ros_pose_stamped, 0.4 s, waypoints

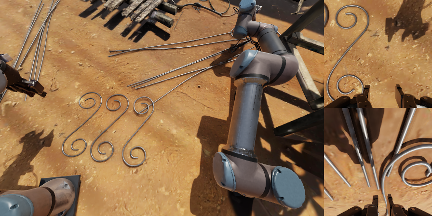R 933 -762 61, 22 -67 -71, 96 27 4, 17. L 422 492 174, 0 0 -100, 11 99 0, 45. Camera 117 -8 673, 38 -7 -92, -8 -100 4
right_pose: {position: {x: 0.9330, y: -0.7622, z: 0.0607}, orientation: {x: 0.563, y: 0.734, z: -0.215, w: 0.314}}
right_gripper: {position: 0.0174}
left_pose: {position: {x: 0.4224, y: 0.4924, z: 0.1742}, orientation: {x: -0.056, y: -0.998, z: 0.000, w: 0.002}}
left_gripper: {position: 0.0448}

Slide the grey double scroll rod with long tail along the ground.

right_pose: {position: {x: 0.9408, y: -0.7572, z: 0.0195}, orientation: {x: 0.636, y: 0.688, z: -0.172, w: 0.304}}
right_gripper: {position: 0.0173}
left_pose: {position: {x: 0.4222, y: 0.4925, z: 0.1740}, orientation: {x: -0.056, y: -0.998, z: 0.000, w: 0.002}}
left_gripper: {position: 0.0449}
